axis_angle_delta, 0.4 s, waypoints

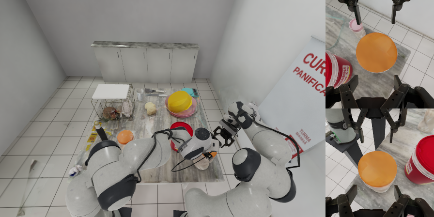R 457 -449 259, -33 48 -81, 82 57 0, 82. L 376 -336 259, 20 -28 -94, -82 -57 0, 81. Camera -71 -50 1129, 70 1 -72, 5 -100 3

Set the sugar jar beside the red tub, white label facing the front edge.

right position: 0.0 0.2 -6.3; rotation: -0.65 0.53 0.55 0.3; gripper: 8.2
left position: 0.4 0.0 -6.4; rotation: -0.59 -0.69 -0.43 0.3; gripper: 8.1
